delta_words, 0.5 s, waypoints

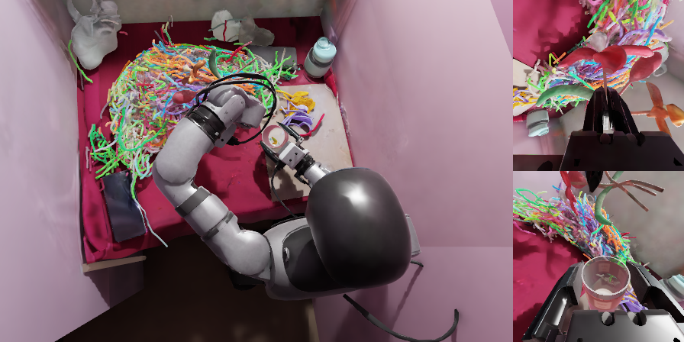R 136 732 279, -68 17 71, 60 -44 67, 59. L -7 660 328, -35 79 50, -86 -48 16, 3. Camera 852, 13 96 24, 99 -13 0

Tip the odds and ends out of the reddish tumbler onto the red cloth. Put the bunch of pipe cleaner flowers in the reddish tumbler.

R left 30 down 5 near 5 tipaway 6 ccw 6 tipright 5 close 12 L right 2 up 18 away 14 tipaway 6 ccw 5 tipright 6 close 3
